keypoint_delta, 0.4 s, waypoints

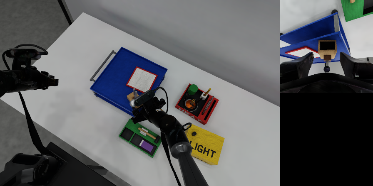R 7 697 248, -40 70 59, -83 0 -56, 61. L -307 534 283, 10 86 50, -99 3 15, 17. Camera 835, 0 92 39, 100 0 0

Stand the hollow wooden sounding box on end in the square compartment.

R487523517504502501497502496 L500500500504500499496500501
